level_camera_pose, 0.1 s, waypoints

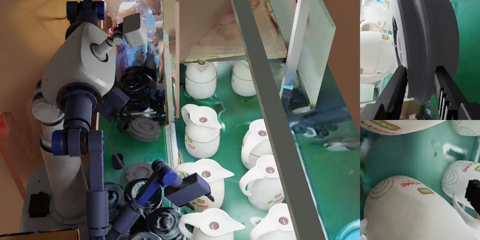R 85 1618 1145, 56 83 3, 82 -56 5, 82. L -224 1655 1632, 76 45 -47, -55 83 -10, 20. Camera 1774, 0 71 70, 100 0 0
R521904536556583503582444505082 L444914658576545453445583490020

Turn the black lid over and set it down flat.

L442911659576541450441575471000
